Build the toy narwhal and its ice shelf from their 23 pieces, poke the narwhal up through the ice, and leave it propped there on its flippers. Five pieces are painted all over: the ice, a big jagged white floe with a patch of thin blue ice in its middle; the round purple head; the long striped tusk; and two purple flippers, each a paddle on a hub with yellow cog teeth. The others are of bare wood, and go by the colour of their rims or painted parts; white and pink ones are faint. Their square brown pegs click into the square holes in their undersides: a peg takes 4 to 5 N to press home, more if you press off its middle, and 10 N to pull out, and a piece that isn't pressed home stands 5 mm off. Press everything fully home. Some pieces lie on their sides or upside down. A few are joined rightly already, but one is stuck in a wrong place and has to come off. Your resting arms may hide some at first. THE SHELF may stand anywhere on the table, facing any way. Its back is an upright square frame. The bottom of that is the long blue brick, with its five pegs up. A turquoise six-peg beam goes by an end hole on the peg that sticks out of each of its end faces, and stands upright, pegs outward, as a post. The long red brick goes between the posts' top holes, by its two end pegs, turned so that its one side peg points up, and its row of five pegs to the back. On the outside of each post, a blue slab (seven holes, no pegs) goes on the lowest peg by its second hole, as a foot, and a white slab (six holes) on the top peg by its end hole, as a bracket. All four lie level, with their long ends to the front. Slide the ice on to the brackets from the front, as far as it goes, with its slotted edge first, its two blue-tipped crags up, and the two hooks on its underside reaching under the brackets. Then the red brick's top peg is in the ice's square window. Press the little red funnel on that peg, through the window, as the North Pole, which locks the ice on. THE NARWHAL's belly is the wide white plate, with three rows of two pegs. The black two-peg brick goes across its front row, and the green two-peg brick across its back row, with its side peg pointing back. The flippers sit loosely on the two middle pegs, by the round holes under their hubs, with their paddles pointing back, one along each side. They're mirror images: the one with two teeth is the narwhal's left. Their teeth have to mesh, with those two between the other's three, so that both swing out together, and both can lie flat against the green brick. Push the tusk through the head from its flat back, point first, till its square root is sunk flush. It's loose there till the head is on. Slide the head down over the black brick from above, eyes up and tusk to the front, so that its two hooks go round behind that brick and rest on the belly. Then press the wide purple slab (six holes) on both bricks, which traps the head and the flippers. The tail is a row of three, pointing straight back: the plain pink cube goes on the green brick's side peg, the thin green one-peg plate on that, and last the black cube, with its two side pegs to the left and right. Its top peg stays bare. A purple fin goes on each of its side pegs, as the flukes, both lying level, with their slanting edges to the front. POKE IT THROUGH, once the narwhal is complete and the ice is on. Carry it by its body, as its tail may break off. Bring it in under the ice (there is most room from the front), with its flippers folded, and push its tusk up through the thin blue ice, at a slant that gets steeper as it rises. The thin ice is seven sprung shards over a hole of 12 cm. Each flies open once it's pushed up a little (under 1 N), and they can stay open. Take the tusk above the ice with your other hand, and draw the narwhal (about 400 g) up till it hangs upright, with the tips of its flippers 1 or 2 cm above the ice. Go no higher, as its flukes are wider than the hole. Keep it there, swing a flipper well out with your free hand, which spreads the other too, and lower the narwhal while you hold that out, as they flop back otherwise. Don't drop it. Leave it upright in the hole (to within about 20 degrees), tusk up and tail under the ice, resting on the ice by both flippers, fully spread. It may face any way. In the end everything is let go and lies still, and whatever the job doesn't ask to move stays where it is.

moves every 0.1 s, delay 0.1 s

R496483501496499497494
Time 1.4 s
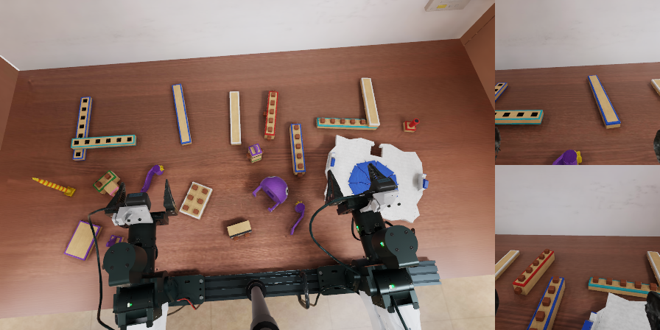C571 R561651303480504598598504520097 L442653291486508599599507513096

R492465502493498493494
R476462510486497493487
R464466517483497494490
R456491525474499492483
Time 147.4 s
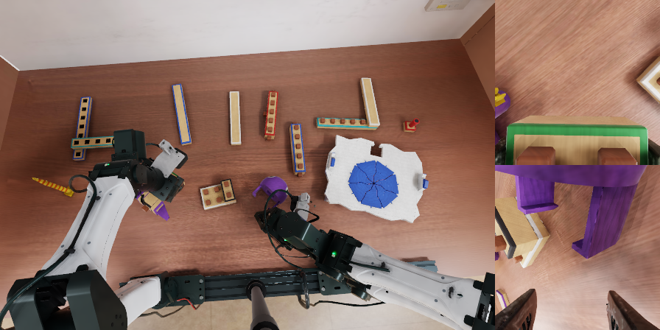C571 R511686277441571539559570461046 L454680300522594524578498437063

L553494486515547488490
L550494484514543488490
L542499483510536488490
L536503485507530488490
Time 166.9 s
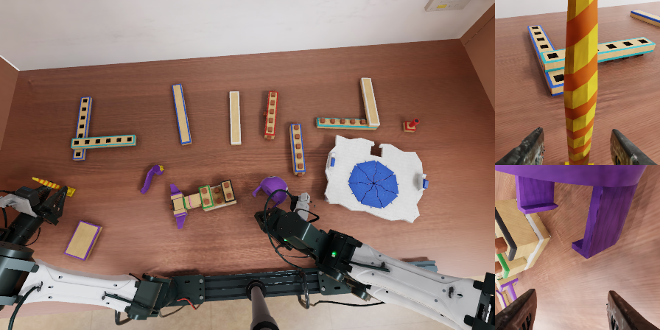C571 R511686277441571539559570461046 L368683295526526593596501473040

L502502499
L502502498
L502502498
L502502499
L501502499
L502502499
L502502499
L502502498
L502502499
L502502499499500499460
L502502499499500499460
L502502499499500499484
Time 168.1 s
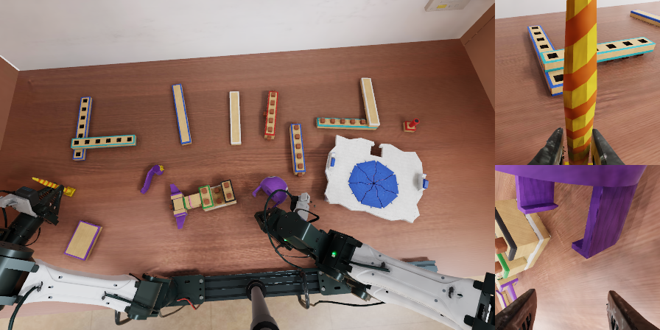C571 R511686277441571539559570461046 L368683295526526593596501473011

L501502499499500499489
L501502499500500500489
L501502499500500500489
L501501499
L502501499
L501501499
L502501499
L501501499
L502501499
L501501499
L501502499
L501501499
L501501499
L501502499
L501501499
L501501499
L496483499496499502490
L490465500493499505490
L500467499483499507490
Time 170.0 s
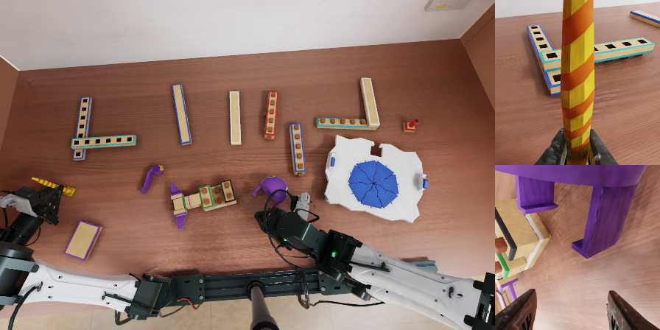C571 R511686277441571539559570461046 L369683295526527593596496474011

L509472498475499511490
L519483498466499512490
L525497496460498512490
L523507494456497514490
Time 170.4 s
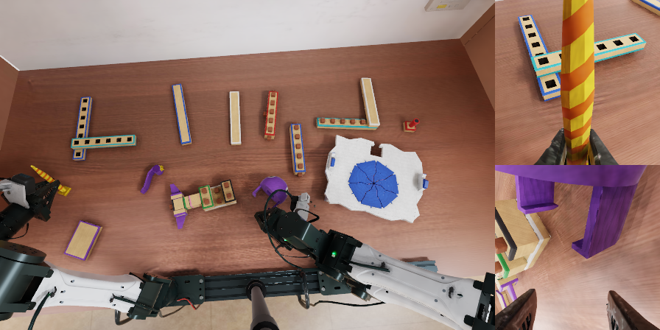C571 R511686277441571539559570461046 L374674297524552582596501471011

L520510492455496516490
L511505494456494519490
L502498496458492523490
L500506494457492523490
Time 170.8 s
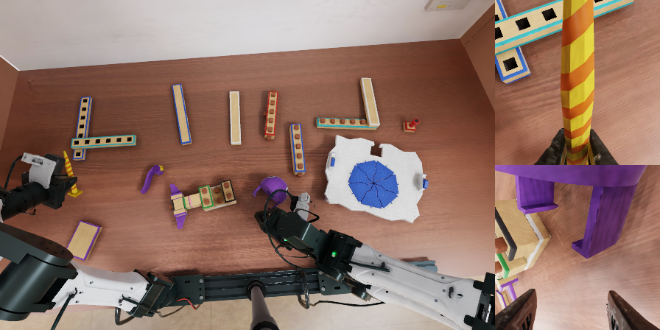C571 R511686277441571539559570461046 L385677301519584551594499467011

L498511493456493523490
L499513491456493523490
L497516492457493524490
L493516491461493524490
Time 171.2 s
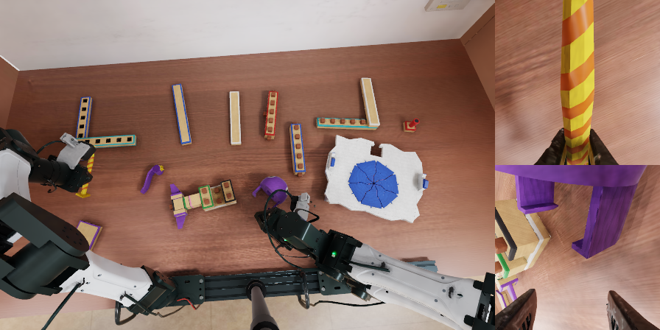C571 R511686277441571539559570461046 L392682303506599509593498465011

L488513492465494524490
L483509493473495522490
L481508495479496520490
L484511492486496516490
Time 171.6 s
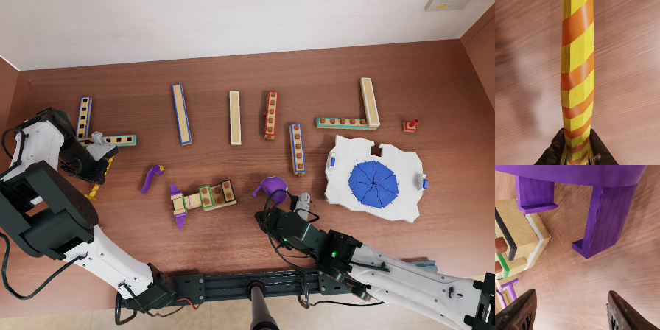C571 R511686277441571539559570461046 L394689302494597477594498466011

L487516489491497512490
L489513490495498509490
L492511489495499506490
L495507493496500504490
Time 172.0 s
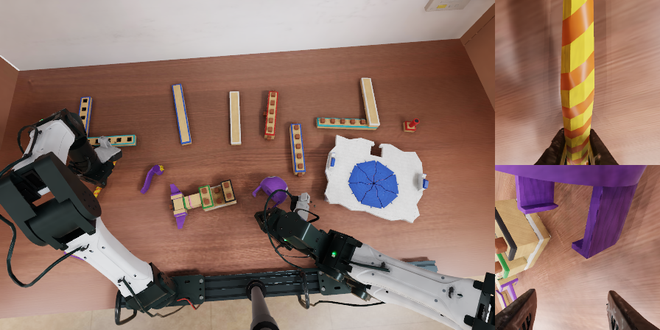C571 R511686277441571539559570461046 L394694301490595472594501467011

L497504495497501502490
L497502496498501502490
L498501496498502501490
L497500496498502502490
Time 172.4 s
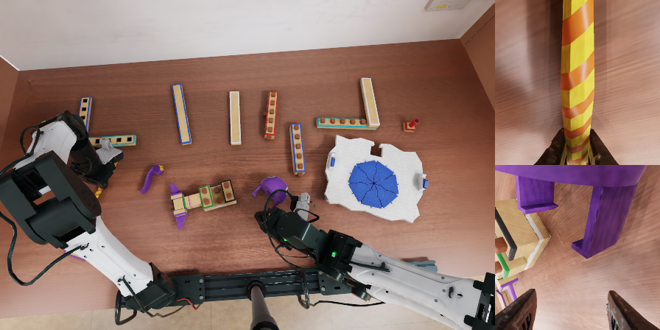C571 R511686277441571539559570461046 L394695301490595471594500467011

L497500496498502502490
L497500496498501502490
L497500496498501502490
L497500496498501502490
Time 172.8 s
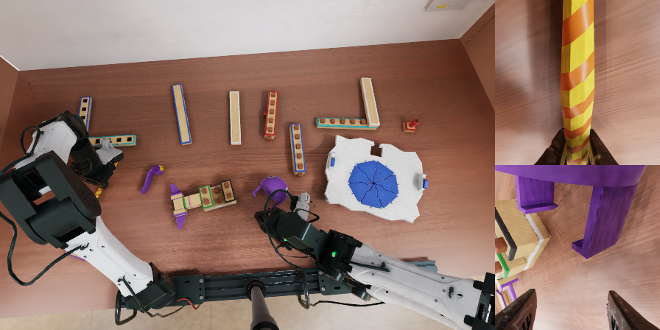C571 R511686277441571539559570461046 L394695301490595471594500466011

L496500496498501502490
L496500496498501502490
L496500496498501502490
L496500496498501503490
L496500496498501503490
L497500496498500502490
L497500497
L497500497
R495484503505493501500 L496500497498501503516
R490468507509485502500 L496500497498501503516
R489461507513475500507 L494473503501499505513
R489461506515469498507 L492447509505497507500
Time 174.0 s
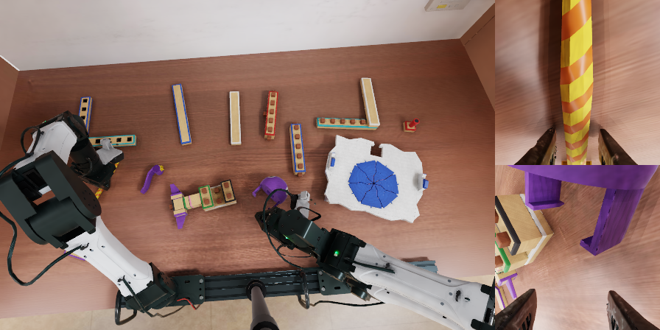C571 R510681278439570536563571469049 L394695300491595470594499466026

R494472500515461493509 L491435513507497508500
R495478498515455490506 L490431516509497509500
R494474499517451491508 L489456503508498506500
R493471500519449492506 L488482491508499503500
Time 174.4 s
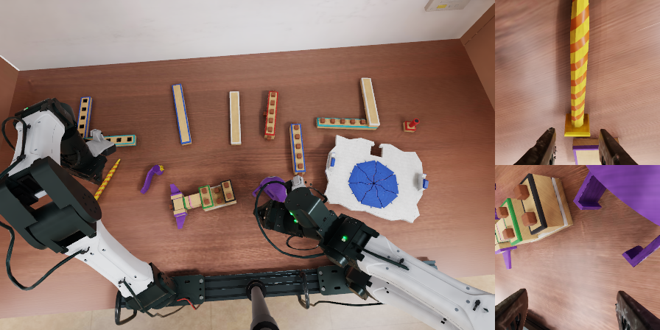C571 R512676279438576521578563501060 L393680302489596473594502467026

R493468502520448495509 L490494485511500499505
R493468505521448496506 L491495481513500497505
R494470509521449496508 L492490484517501496507
R496471512522449496506 L495488486520502495505
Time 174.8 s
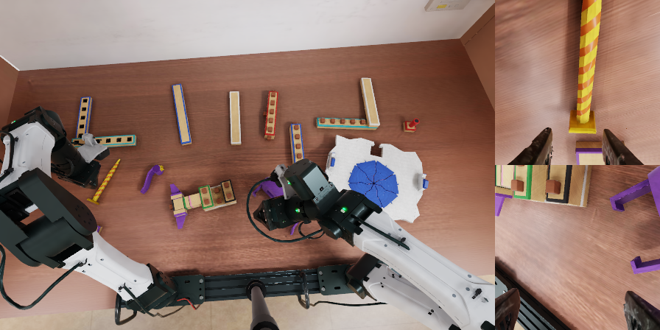C571 R513669279442582501573551545071 L391682298492598484595503469033

R500477518522450494509 L496490486521502494507
R504482523523451493506 L497491486521503494505
R505488526523451493508 L498492487521503494506
R506493528522451492506 L498492487522503494500
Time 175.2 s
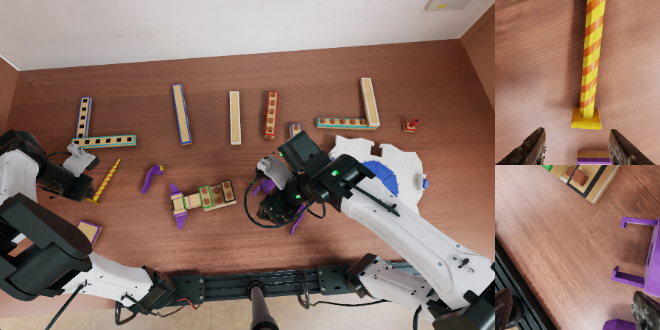C571 R514663284454588489547535581082 L389683292498600505595503470041

R507499528521450492509 L498492488523503494506
R508504528520451491506 L498491489523504494505
R506508524519450490508 L499491490523504494507
R504511520518449490506 L499491491524504494505
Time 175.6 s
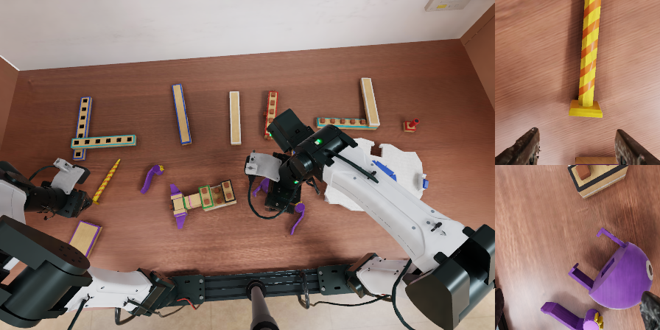C571 R516664292469594487505516599092 L387684286506596526596502471049

R502514520519449490500 L500496490523504493505
R500516520520450490500 L501500490523503492500
R505523512515454488500 L500499492522503493500
R511529505511457486500 L500498493521503493500
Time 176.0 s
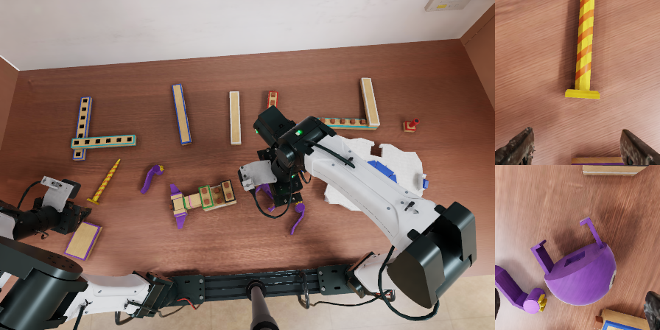C571 R517670297485599492459501591095 L386685281514588546596500472053

R511527501508464487500 L503498495518503494500
R510524499507470489500 L506497495515503494500
R506517500505477492500 L506497497512502495500
R505513499503483494500 L503497498509501497500
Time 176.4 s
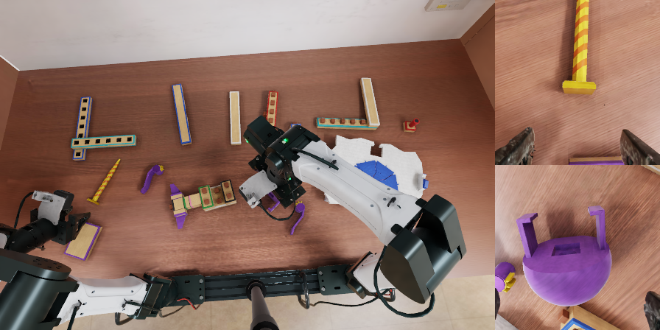C571 R519675298495600499433498574095 L386685278519579558595499470053

R504510498501491495500 L502497501506502499500
R504509497499497496500 L503498504504503500500
R503508496498500497500 L502498504503502501500
R503508496498500498500 L501498504
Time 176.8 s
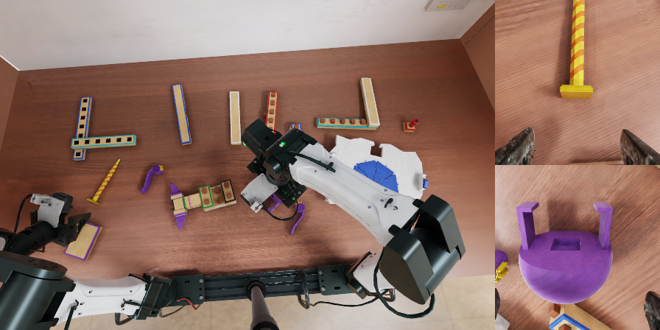C571 R519676299498600501428497570095 L386685279521576561595500468053

R502508496 L501498503
R502508496 L501498502
R502507496 L502499502
R502507496 L502499501
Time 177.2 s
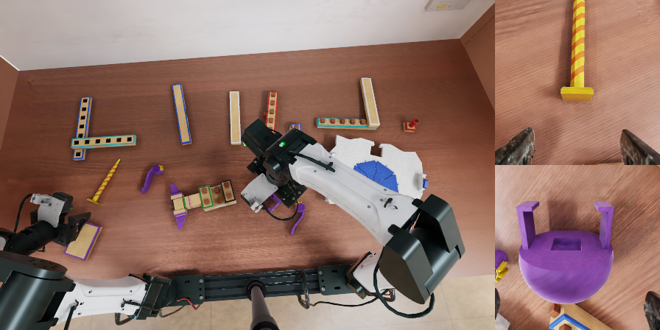C571 R519676299498600501428497570095 L386685279520576562595501468053

R502507496 L502499501
R502507496 L502499501
R502507496 L502499501
R501506496 L502499501
R500505497 L502498501
R500502499 L501498501
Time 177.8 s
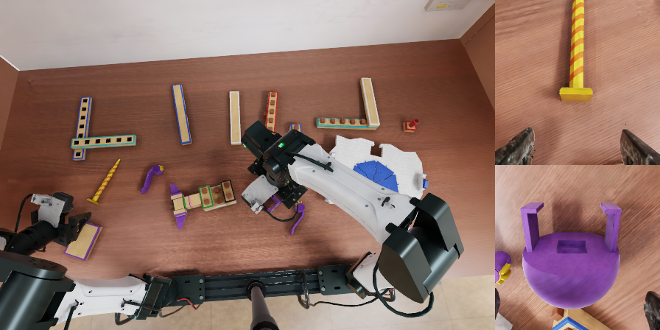C571 R520677298499600500428499569095 L387685279521576562595500468053

L500498501
L500498501
hold
L500498501
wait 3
R500513499 L502507508500499500500
R500522499 L503515514500498499500
R502525497 L506518516499497496500
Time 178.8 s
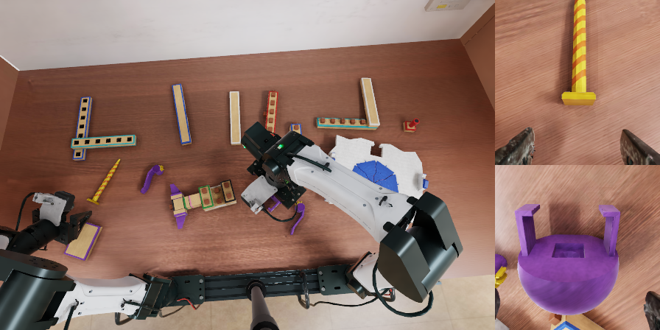C571 R519681298499600501428498569095 L386687282519575563594504467053

R502522497 L507519511497496494500
R500517499 L506520507496496495500
R500514499 L505518504496497496500
R500511499 L504517502495497497500
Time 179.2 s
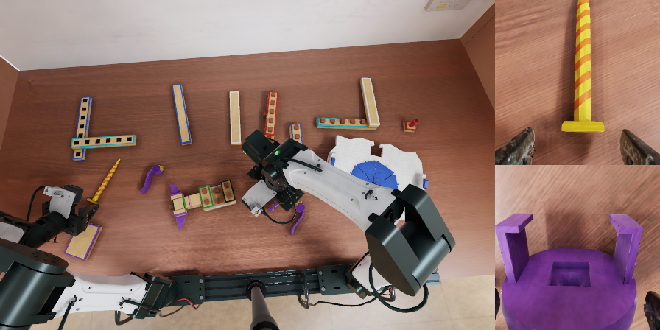C571 R520688298499600500428499569095 L388691286519575563595503468053

R500509499 L503516501495497497500
R500508499 L502515500495497498500
R500506499 L501514498495498498500
R500504499 L502510498497499498500
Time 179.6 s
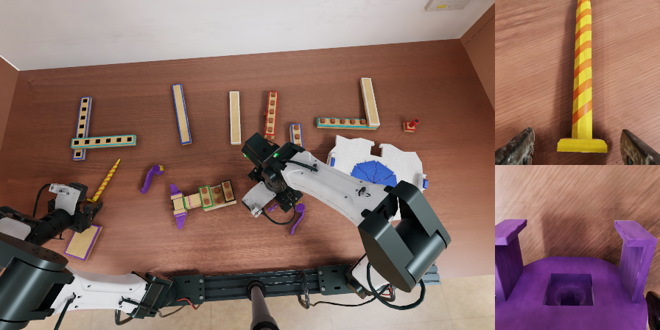C571 R520691298499600500428500569095 L389694288519575563595502469053

L502506500499501499500
L502505500
L502504500
L501504499
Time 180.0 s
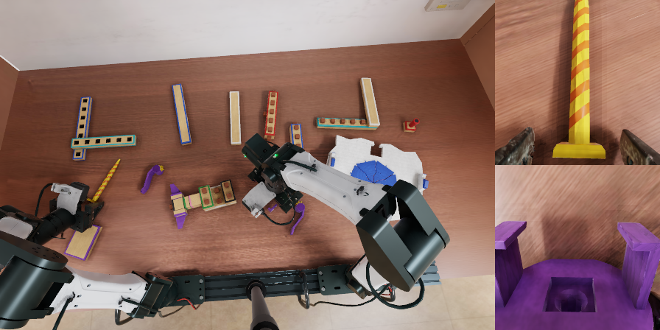C571 R520692298499600500428500569095 L389694288520575563595502468053

L501504499
L501504499
L501504499
L501504499
L501504499
L500504499
L500503499
L500502499
hold
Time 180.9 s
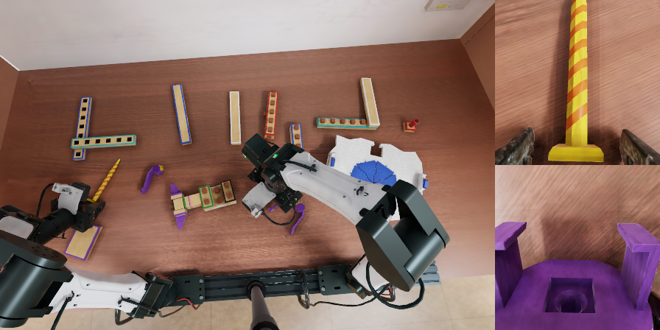C571 R520692298499600500428500569095 L389695288520576562595501468053

hold
R500500500500500500460 L499501499500500500460
R500500500500500500460 L499501499500500500460
R500500500500500500460 L499501499500500500467
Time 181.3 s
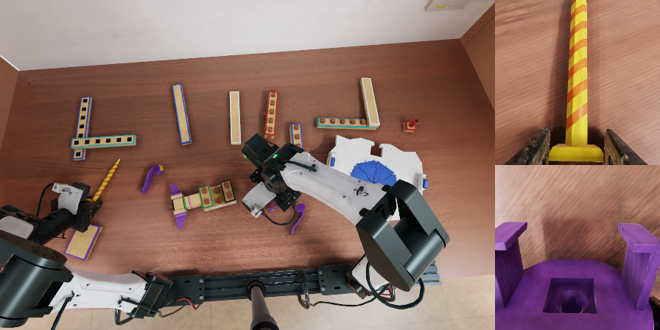C571 R520692298499600500428500569085 L389695288520576562595501468025

R500500500500500500460 L499501499500500500476
R500499500500500500460 L499501499500500500476
L499501499500500500475
hold
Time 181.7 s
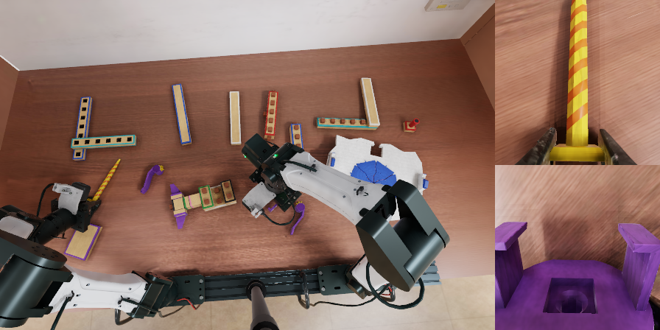C571 R520692298499600500428500569085 L389695288521575562595501467025

hold
hold
hold
R495481505502500502490 L495478504501501502490
R491462510505500504490 L490455508503502505490
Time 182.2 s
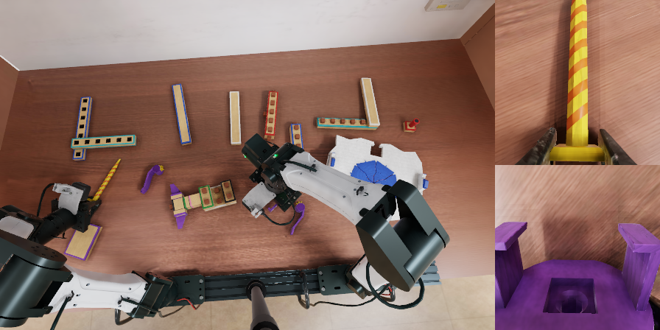C571 R520692297500600499428500569085 L390695288522575562594499467025

R486453523509501511490 L502443512503506503490
R480449535514501518490 L516436516504510501490
R483452542517502520490 L539439519503514496490
R487455547519503520490 L553444521503516493490
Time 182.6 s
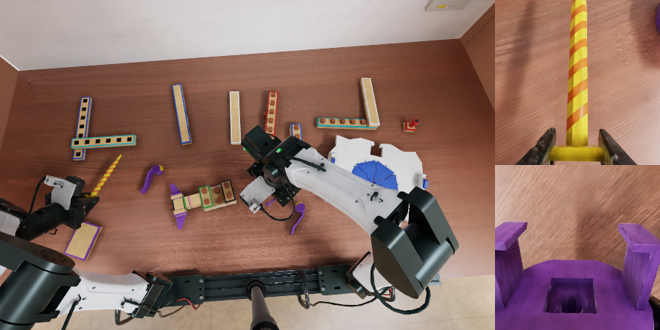C571 R516682303490599508430488570085 L398681290535575557591489459025

R494465543518503518490 L560446521501515491490
R500474538516503516490 L562447521500513490490
R503476537516504515490 L563449520498513490490
R503477537516504515490 L565451520497513490490
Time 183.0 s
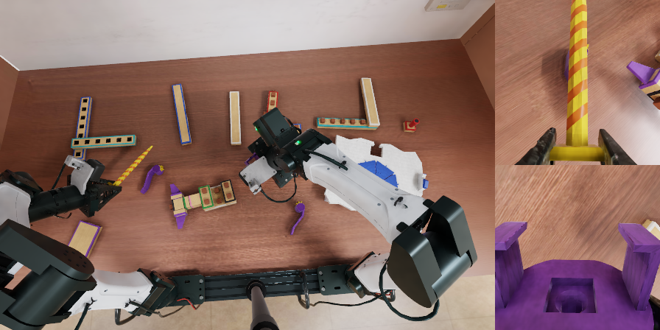C571 R514676318474593527438463569085 L420668295557570543578471444025

R500470539518505517490 L567458520493513489490
R500466538518507518490 L568464520490512488490
R500463534518507518490 L570465520489512488490
R500462532518507518490 L571467520487512488490
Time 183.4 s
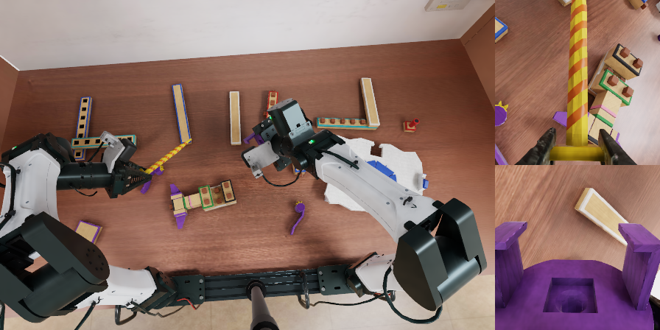C571 R512669331460579547451439562085 L444658301572566521560455434025

R503460527518509515490 L565475525490509491490
R506460523517510513490 L559482530493506494490
R501464512513508510490 L548486529496500495490
R494467504511505509490 L540488526497497496490
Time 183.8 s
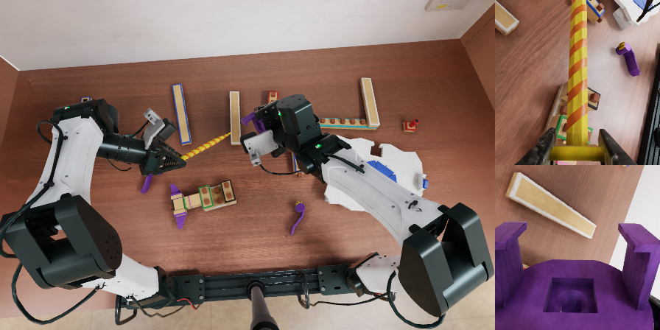C571 R510660339453563562465423553085 L464654310578562505547446430025

R493475499507504506490 L527488519497495497490
R493480496505503504490 L520487514498495497490
R497489499502503502490 L512493505497497497490
R501496502501503501490 L508498497497499497490
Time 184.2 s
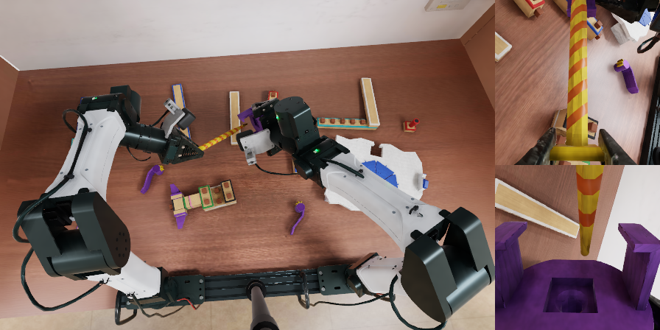C571 R507659338453560564468420551085 L471654314579561505548443433025

R502497503 L505499496498500498490
R502498503 L504500495
R502498502 L504499497
R501498502 L504498497
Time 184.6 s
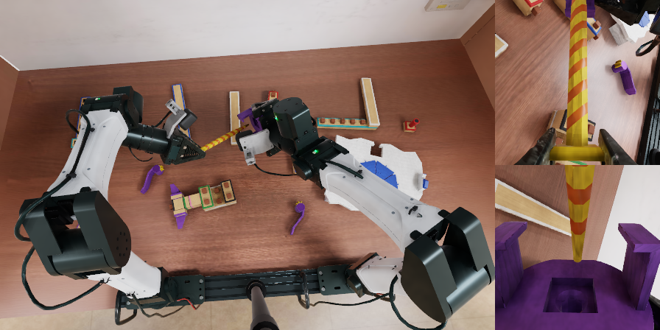C571 R507659338453560565469420551085 L472655313579561504547442434025

R501497502 L503496498
R501497503 L503496498
R501497502 L503496499
R501497502 L503496499
R501497502 L503496499
R501497502 L503496499
R501496502 L503496499
R501497502 L503496499
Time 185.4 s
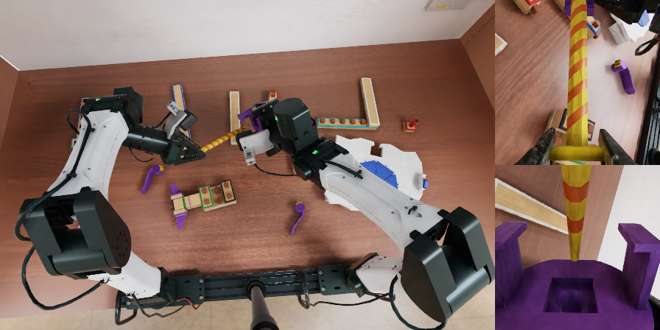C571 R508659338453560565469420551085 L472655313580561504547442434025

R501497502 L503496499
R501497502 L503497499
R501497502 L502497499
R501497502 L501498499
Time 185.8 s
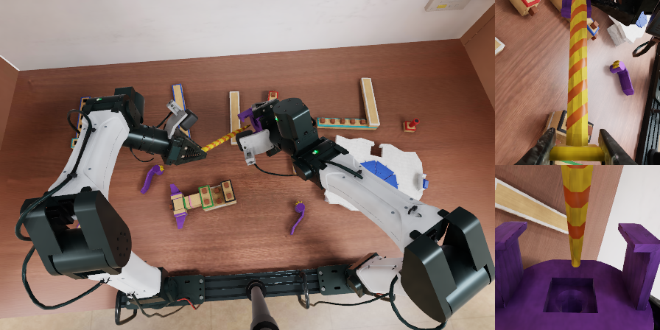C571 R508659338453560565469420551085 L472655313580560503546441434025

R501497502 L500498499
R501497501 L500498499
R501498501 L500498499
R500498501 L500497500
R500498501 L500497500
R500498501 L500497500
L500497500
L500497500
L500497500
L500497500
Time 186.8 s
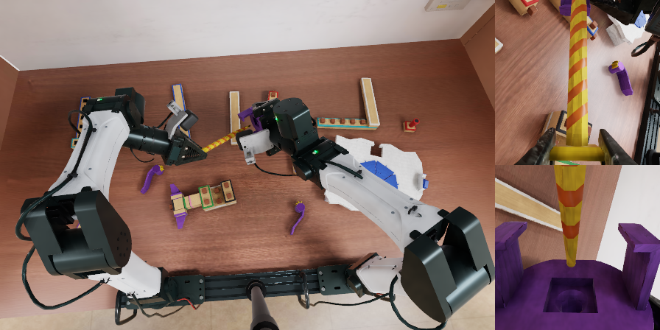C571 R508659339454559566470420551085 L472655313580560503546441434025

L500497500
L500498500
R498499499
R496500497 L500499500
R493501495500499499490 L500500500
R492502494 L500501500500500500490
R495502496
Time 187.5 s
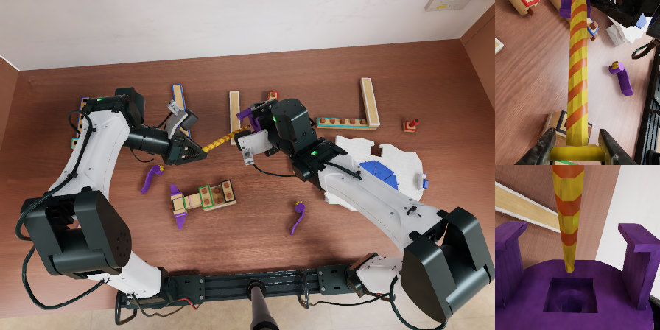C571 R506658338453559566469419551085 L472655313580560503547441434025

R498502498
R499502498
R499502498
R499502498
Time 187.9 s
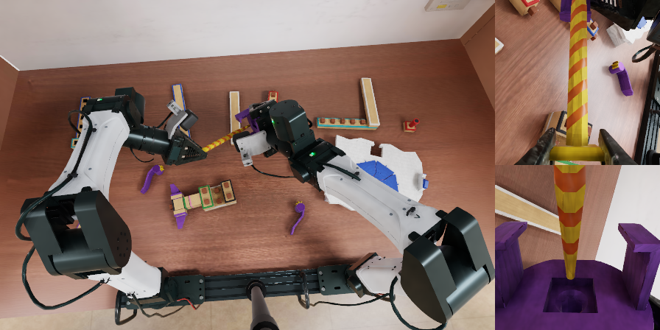C571 R506658337454559566469419550085 L472655313580560503547441434025

R499502498
R499502498
R499502498
R499502499
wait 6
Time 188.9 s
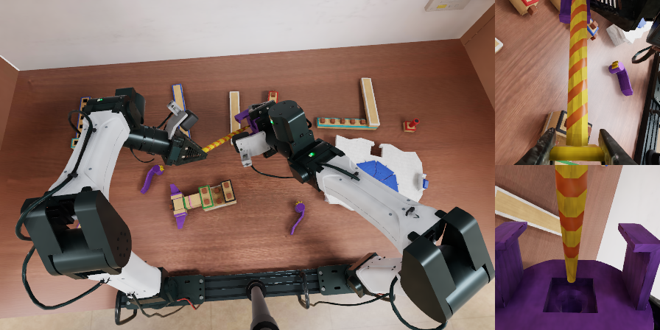C571 R506659337454559566469420551085 L472655313580559503547441434025

hold
hold
R496499498
R492499495501498501490
R493498496
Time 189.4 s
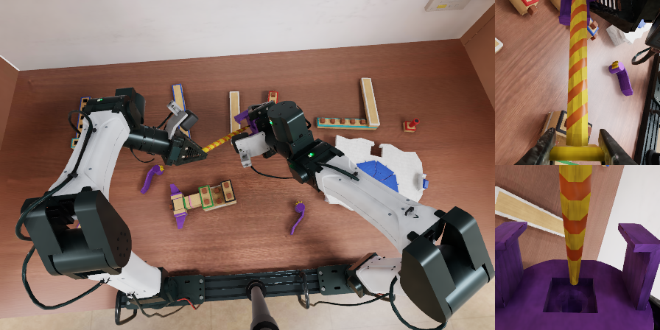C571 R504659336453560565468420551085 L472655313580559503547441434025

R496498498
R495498497
R493498496 L501500500
R492498495 L500501500
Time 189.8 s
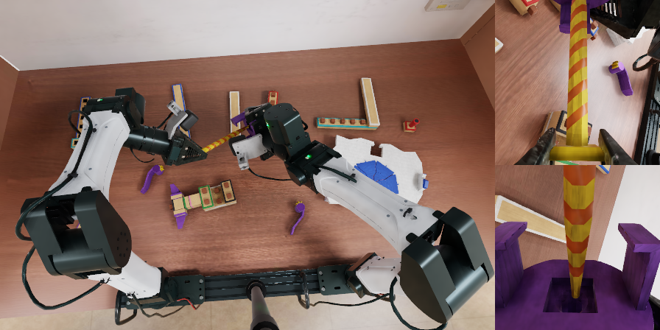C571 R502659335452560564468420550085 L472655313580560503547441434025

R493498496 L500500499
R494498496 L500500499
R494498496
R496498498
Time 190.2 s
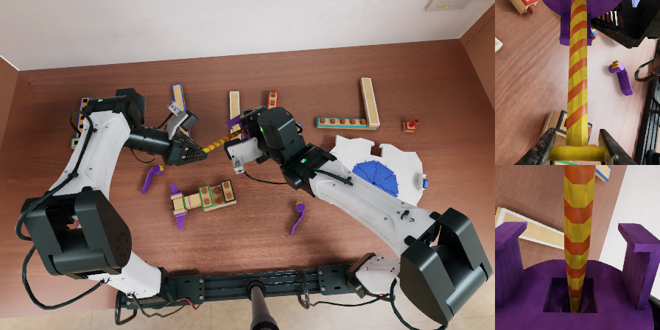C571 R500659333452560564468420550085 L473655313580559503546441434025

R498498500
R500498501
R500498501
R500498501
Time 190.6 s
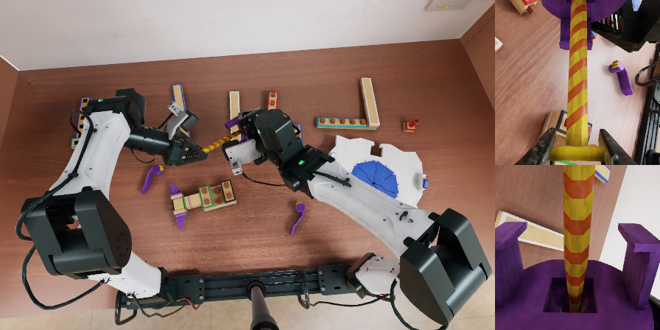C571 R500659332452560565468420550085 L473655313580559503546441434025

R500498501
R500498501
R500498501
hold
hold
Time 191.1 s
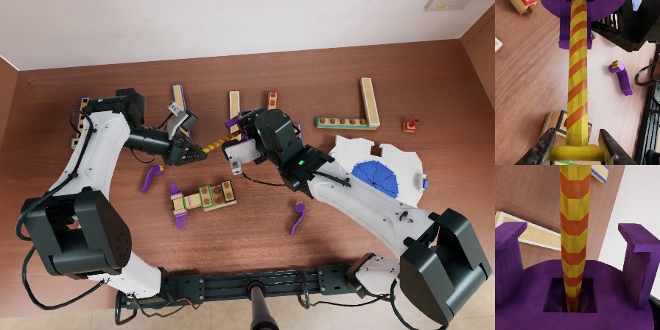C571 R499659333452559565468419550085 L473655313580559503546441434025

hold
R493500493 L501501500
R487500488500502500490 L502501499500501500490
R483500485 L502501499
R490500491500503500490 L502500499
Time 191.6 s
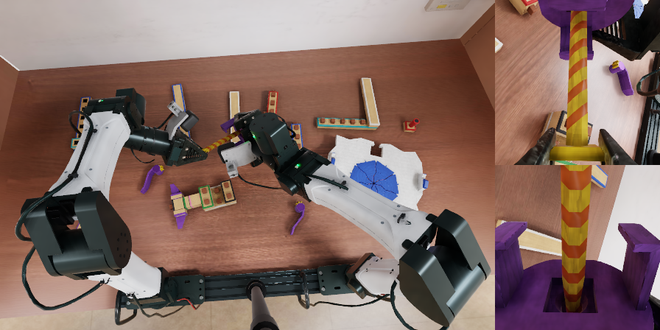C571 R496658329452559565468419549085 L473655313580559503546441434025

R493500493500503501490 L501501499501501500490
R492500493
R491500491
R492500492500501501490 L500501500
